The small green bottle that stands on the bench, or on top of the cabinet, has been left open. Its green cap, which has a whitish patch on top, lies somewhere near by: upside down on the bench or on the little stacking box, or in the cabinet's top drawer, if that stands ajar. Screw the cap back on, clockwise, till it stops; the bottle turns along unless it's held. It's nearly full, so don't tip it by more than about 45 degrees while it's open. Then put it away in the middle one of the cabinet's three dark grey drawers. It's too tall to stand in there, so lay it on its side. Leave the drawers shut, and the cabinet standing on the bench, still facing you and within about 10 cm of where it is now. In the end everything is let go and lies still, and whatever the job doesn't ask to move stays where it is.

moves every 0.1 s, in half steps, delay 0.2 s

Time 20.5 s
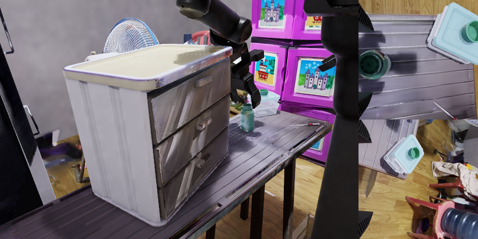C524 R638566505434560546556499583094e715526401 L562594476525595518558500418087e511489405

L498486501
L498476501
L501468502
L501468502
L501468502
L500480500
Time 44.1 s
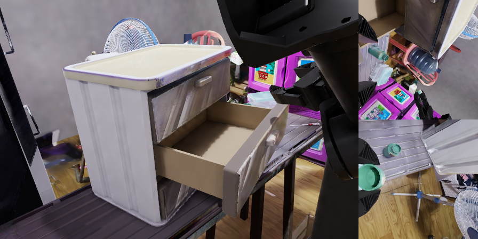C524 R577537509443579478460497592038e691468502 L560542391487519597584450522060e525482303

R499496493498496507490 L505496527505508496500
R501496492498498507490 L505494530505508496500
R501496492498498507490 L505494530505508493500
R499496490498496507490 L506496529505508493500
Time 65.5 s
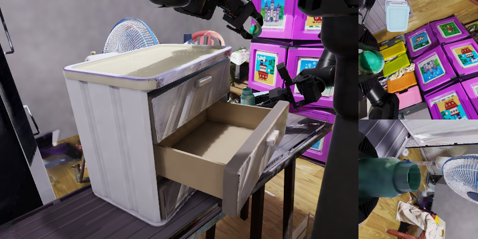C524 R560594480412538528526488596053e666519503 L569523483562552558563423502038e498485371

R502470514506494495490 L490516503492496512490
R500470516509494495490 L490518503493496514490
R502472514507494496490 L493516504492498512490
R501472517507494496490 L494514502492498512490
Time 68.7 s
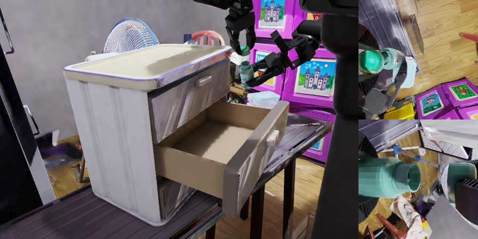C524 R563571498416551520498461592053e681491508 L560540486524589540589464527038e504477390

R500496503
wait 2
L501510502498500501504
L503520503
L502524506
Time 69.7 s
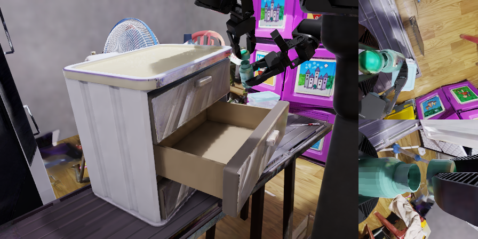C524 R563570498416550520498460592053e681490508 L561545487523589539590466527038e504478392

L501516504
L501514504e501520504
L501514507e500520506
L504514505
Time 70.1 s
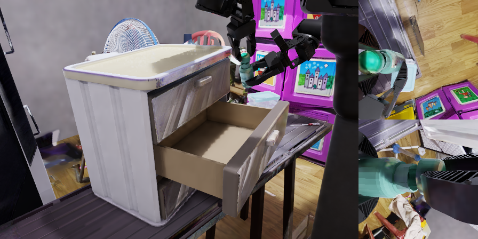C524 R563570498416550520498460592053e681490508 L561547488522589539590466527038e505480393

L501510504
L502510506
L502510506
L501510504
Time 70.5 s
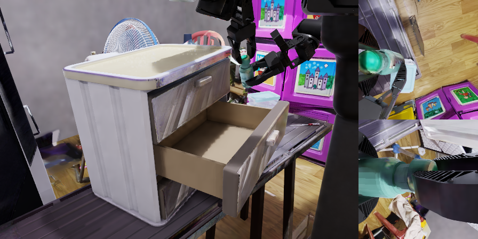C524 R563570498416550520498460592053e681490508 L562549488523589539590466527038e505482394

L503510503
L503510503
L503512503
L503512503
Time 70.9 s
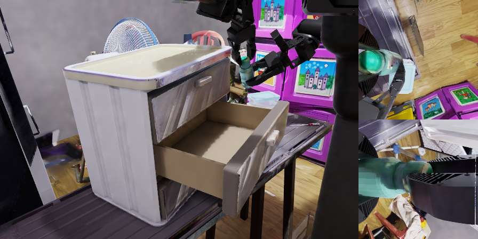C524 R563570498416550520498460592053e681490508 L562551489522589539590466527038e505483395

L503508500
L501508502
L503510503
L503512503
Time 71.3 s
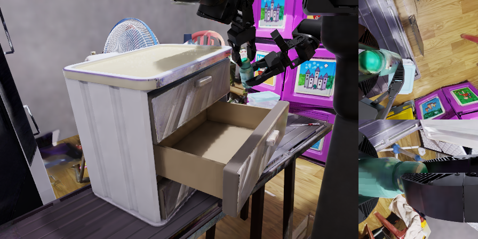C524 R563570498416550520498460592053e681490508 L562552490522589539590466527038e506484396

L503512503
R497498497 L503512503
R497496497 L503510500506526510500
R496496495 L502510499512554524500
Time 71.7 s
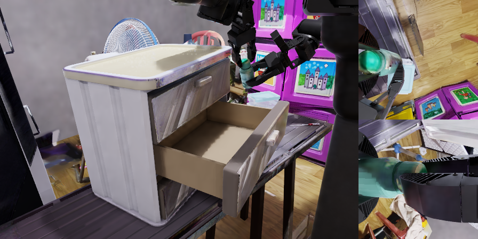C524 R564571499416551521498460592053e681490508 L563553491522589539590466527038e506484397

R496494495 L499506498513562528500
R496492495 L499506498513562528500
R495492497 L499506498513560528500
R495494497 L499504498516560528500
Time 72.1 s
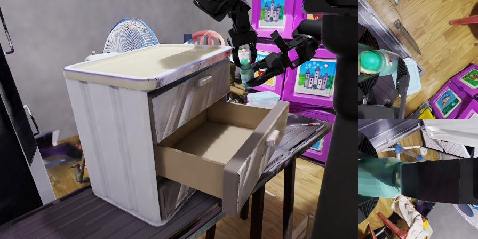C524 R564571499417551521498460592053e681490508 L563554491523589539597480489038e508480400

R496494498 L499504498516562528500
R495494497 L499506498515562530500
R497496497 L499506498515562530500
R499498496 L500506497516562528500
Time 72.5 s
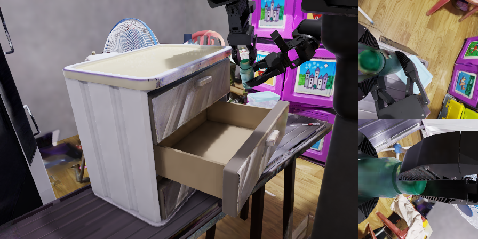C524 R564571499416551521498460592053e681490508 L563554491523589539583503445038e510477402

L499504496516560528500
L499504496515560527500
L499504496515562527500
R502504499 L499504496516562528500
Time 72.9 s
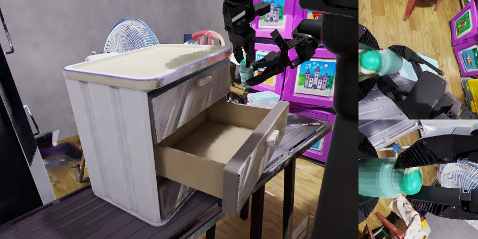C524 R563570499416550521498460592053e681490508 L563554491523589539547525416038e510472400

R502504499 L499504496509534516500
R502504499 L499506496501508504500
R502504499 L499504498
R503504500 L499504498
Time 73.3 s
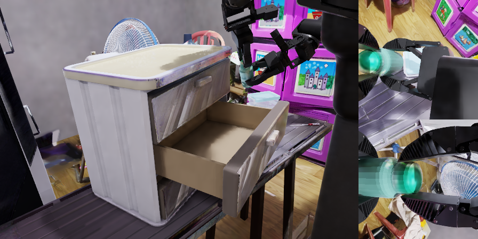C524 R563570498416550520498460592053e681490508 L563554491523589540514537408038e510467398

R503504500 L500504500
R503504500 L500504500
L500504500
L500504500
L500504500
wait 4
L500502500508526512500
L500502500512554524500
L497500497515562527500
L497498500515560527500
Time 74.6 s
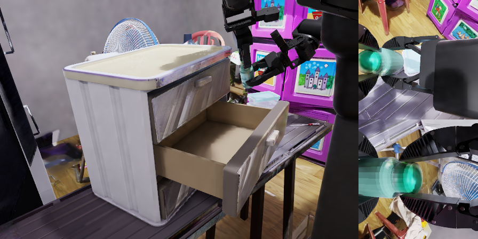C524 R564570498416551520498460592053e681490508 L563554491523589539498541409038e510467398

L497500500515560527500
L497500500516560528500
L497498500509534516500
L497498500501508504500
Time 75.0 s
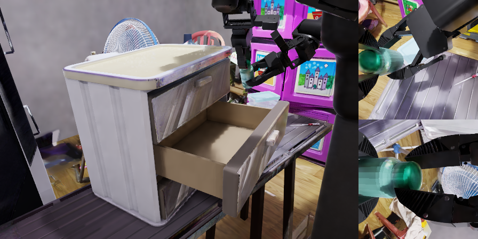C524 R563570498416551520498460592053e681490508 L563555491523589539449545427038e511463398

hold
hold
hold
L498500501508526512500
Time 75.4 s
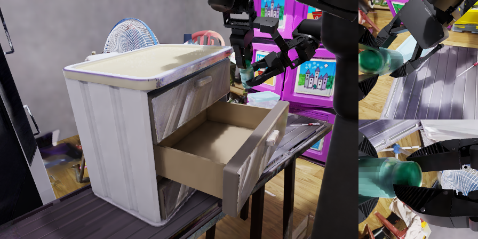C524 R563570498416551520498460592053e681490508 L563554491523589539441545433038e512462399

L498500501514552522500
L500500500515562527500
L499498498515562530504
L500498500515560527500
L498498501515560527500e512496514
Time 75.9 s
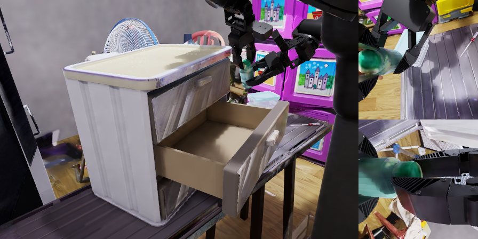C524 R563570498416550520498460592053e681490508 L563555491523589539415538464040e515460401

L498496501509534516500e502504506
R503502503 L503498500503508503500
R503504503
R503504503
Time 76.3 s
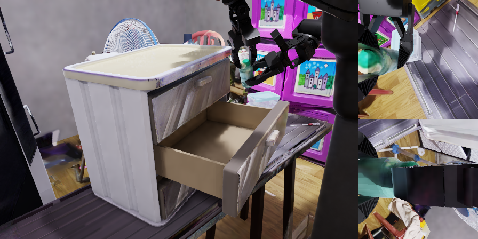C524 R563570498416550520498460592053e681490508 L562554491522589539403526496039e517458404

R501502502
R501502502
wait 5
L500500500499500498540
L500500500499500498540
L497498503500500500535
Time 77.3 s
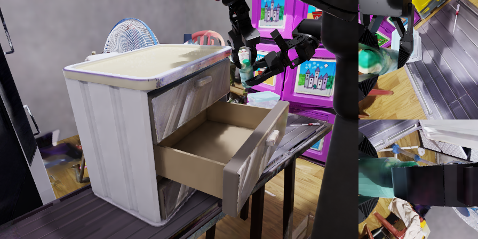C524 R563570498416550520498460592053e681490508 L563554491523589539404526497042e517458403

L498500501500500500518
L497500503501500502507
hold
hold
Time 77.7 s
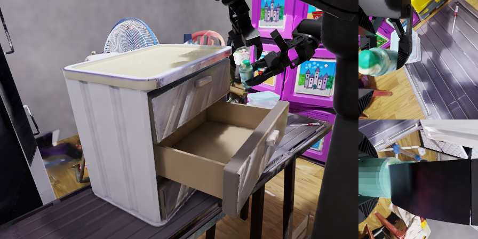C524 R563570498416550520498460592053e681490508 L563554491523589539404526497081e517459403

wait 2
L500500500489462483500
L502500499480424467500
L497504497478412461500
L500506494476412460500
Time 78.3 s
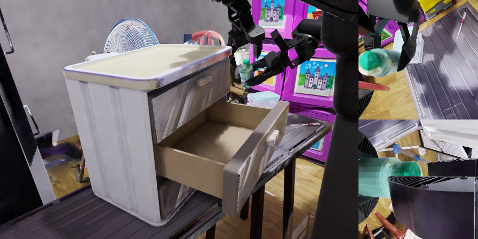C524 R563570498416550520498460592053e681490508 L563554491522589539409533476082e516460402

L502504496478412461500
L503504495478414461500
L506502495479414460500
L506500498479412460500
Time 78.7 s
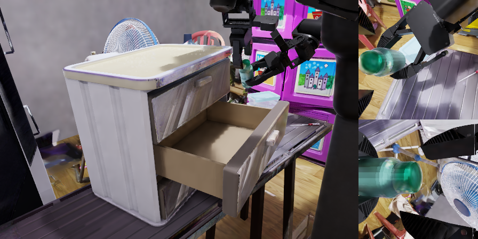C524 R563570498416550520498460592053e681490508 L562554491522589539457545422082e511465398

L507500496478414461500
L506498498478414461500
L506498500479414460500
L505498503479412460500
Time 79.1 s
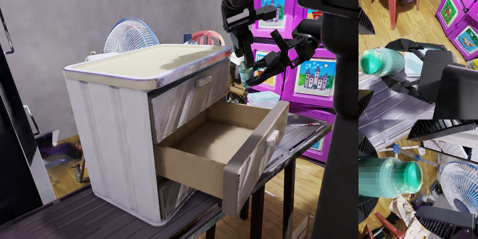C524 R563570498416550520498460592053e681490508 L562555490522590539528532410082e509471399

L504498502476412460500e503550519
L504498505480418462500e501540510
L497500505486446475500
L496502501484440472500
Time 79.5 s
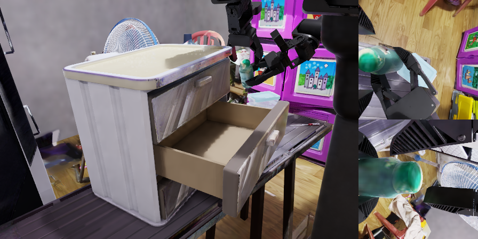C524 R563570498416550520498460592053e681490508 L563554490522589539582505443082e509480402

L496500501480418464500
R501496504517496499490 L493508501486448478500
R501490510533494496490 L493514498495488494500
R498488507536492496490 L497506503
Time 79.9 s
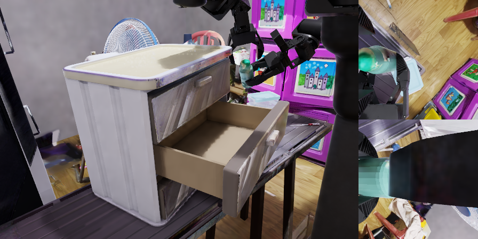C524 R563570499416550521497457590053e681490508 L563554491522589540597481487082e508486401

R495486507537490497490 L498508504
R499490508536492496490 L501510504
R498490507534492497490 L503512503
R498494504521494497490 L501510502
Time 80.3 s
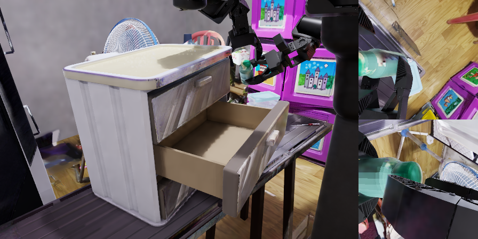C524 R563567501416545530492435575053e677488509 L563555491523589539597480490082e508487400

R500498503517496496490 L503510503
R500494506521496497490 L504510505
R498492504521494497490 L503510503
R500496503516496497490 L500510503
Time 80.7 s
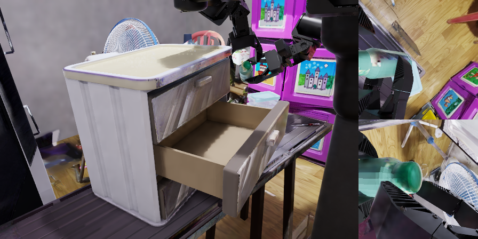C524 R563566502415541534487423562053e674487510 L563557492523589539597480490082e509488401

R500496503514498498490 L501510504
R500496503514498498490 L503510503
R500496503514496498490 L503510503
R498496504514496498490 L503510503
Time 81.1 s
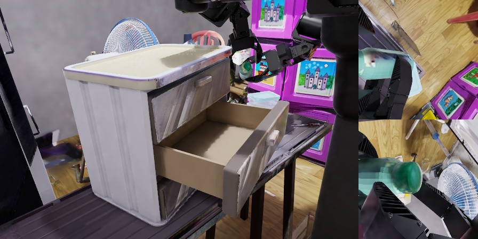C524 R563565503415538537485416552053e671486510 L564558493523589539597480490082e509488402

R500498503512498498490 L503508503
R498498501507498499490 L503508503
L503510503
R500500503503500500490 L503510503
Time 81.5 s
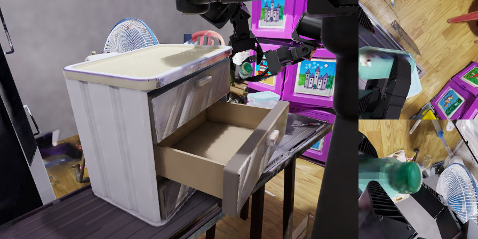C524 R562564504415535538483412544053e669486510 L564559494523589539597480490082e510489403

L503510503
R501500502504500499490 L501508504
L501506502500498500460
L500504500500498500460
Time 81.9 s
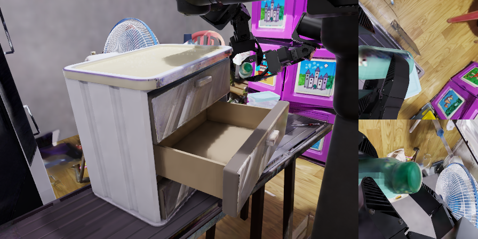C524 R562564504414534539483411542053e669486510 L565561495523589539597480490082e510490404

L502504496499500498463
L500504497497500500480
L497504497498500501488
L499502498500500500488
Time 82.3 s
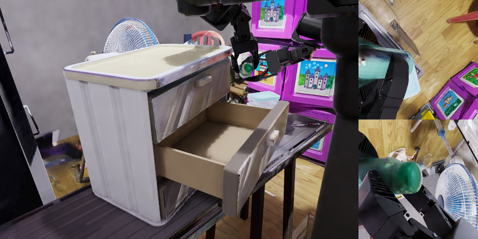C524 R563564504415535539483411542053e668486510 L565561495523589539597479491052e510490404

L499502498500500500488
hold
hold
hold
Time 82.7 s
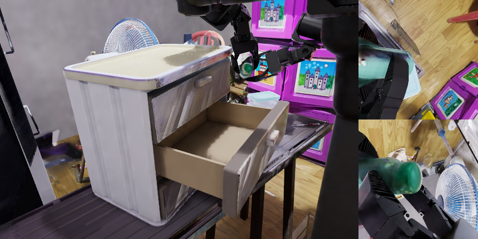C524 R563564504415535539483411541053e668486510 L565561495523589539597479491052e510490404

hold
R498500501500500500528
R498500501500500500528
R500500500500500500523
R501502502499500498509 L503494503
L503494503
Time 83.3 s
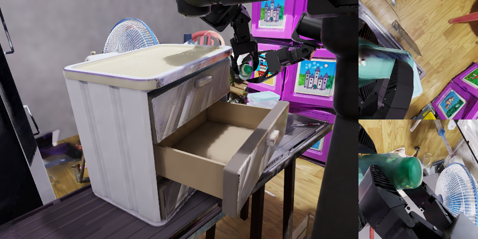C524 R562563504414534539483410541074e668486510 L565562494522590539598480491052e510490404

L503494503
R503504500 L501496502
hold
R512498495
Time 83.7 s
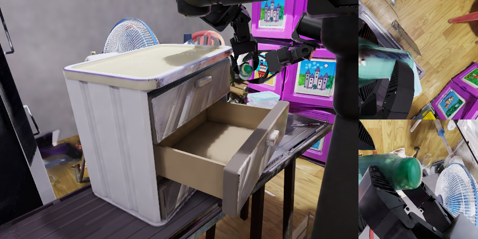C524 R562563504414534539483411541080e669486510 L565562494522589539597480491052e510490404

R522494492
R525488489
R525488489
R524488488
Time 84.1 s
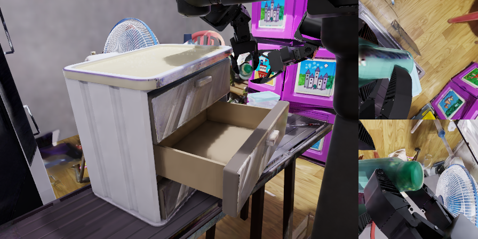C524 R565563503415535539482411542080e671486510 L565562495522589539597480491052e510490404

R524490488
R515492493
R514494498 L499490493500502500490
R517494501 L500482484502504499490
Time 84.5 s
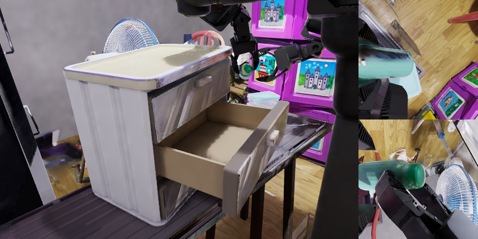C524 R570561501415535539482411542080e676485509 L565562495522589539597480491052e510490403

R523494502 L499478483503504497490
R521494500 L500478482500504497490
R521494500 L502478480500504497490
R521494500 L500478482502504499490
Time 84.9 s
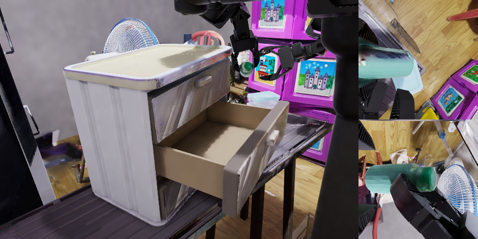C524 R574560501415535539482411541080e681484508 L565558492525589539597478489052e508489401

R523494502 L499480480500504497490
R516496500 L500484487
R514496504 L501488483503504497490
R516496507 L506488476505508496490
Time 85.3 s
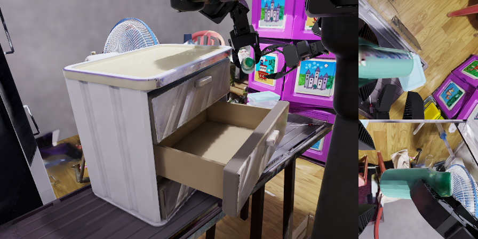C524 R578559502415535539482411542080e687483506 L565554488528588539596476486052e506487397

R521496509 L506488474502508496490
R521496509 L508488475502508496490
R521496509 L508488475503508495490
R521498509 L505488475503508495490
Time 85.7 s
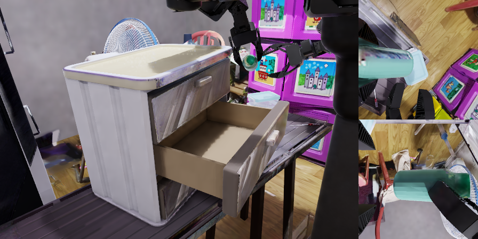C524 R582558503415535539482411542080e693483503 L566551484532586540595474481052e504487393

R521498509 L506490474502508496490
R521496509 L506490476503506497490
R512496505 L506490476505506496490
Re498494501 L506490474505508496490
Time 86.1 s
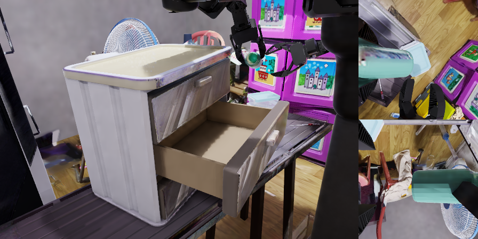C524 R586558505415535539482411542080e700483499 L567548479537584540592471475052e502487388

Re491492505 L506492474503508497490
L506490474505508496490
L506490474505506496490
L506490474503506497490
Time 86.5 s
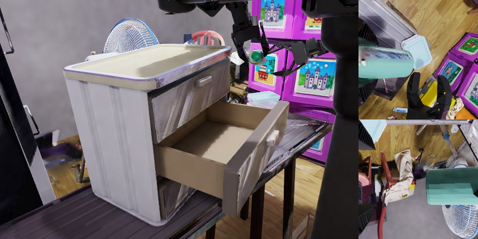C524 R587558505415535539483411542080e702482498 L569545474542581540590469469052e501488383

L508490475503508495490
L505490478505506496490
L505492475503506497490
L508492472505506496490
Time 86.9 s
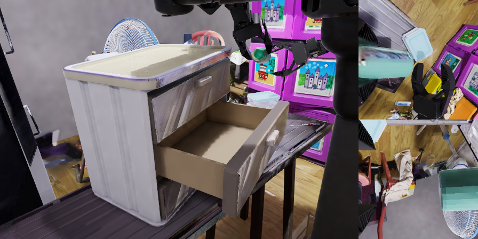C524 R587558505415535539482411542080e702482498 L570542468547579541587467464052e499488378

L504492473506506498490
L506492474506506498490e495494470
L506490474506506498490
L504490473504506499490
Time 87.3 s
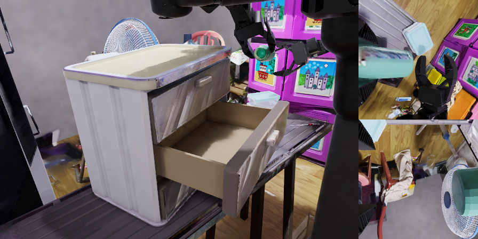C524 R587558505415535539482411542080e702482498 L571540463550576542585466459052e498489372

L505490475506506498490
L503490476506506498490
L504494473505504496490
L504494473506504498490
